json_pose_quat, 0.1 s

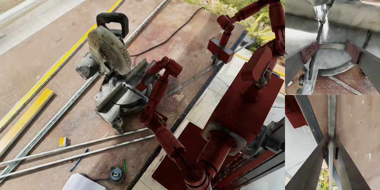R 246 -425 14, -1 0 -100, 95 -31 -1, 12. L 519 52 102, 46 9 -88, 20 -98 1, 65. Camera 58 627 1139, 32 -43 -84, -80 -59 0
{"right": {"position": [0.246, -0.425, 0.014], "rotation": [0.004, -0.809, -0.588, 0.001], "gripper": 0.012}, "left": {"position": [0.519, 0.052, 0.102], "rotation": [0.022, -0.965, -0.099, -0.242], "gripper": 0.065}}

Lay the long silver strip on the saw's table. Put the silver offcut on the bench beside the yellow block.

{"right": {"position": [0.247, -0.425, 0.026], "rotation": [0.003, -0.799, -0.601, 0.001], "gripper": 0.000}, "left": {"position": [0.510, 0.052, 0.118], "gripper": 0.052}}
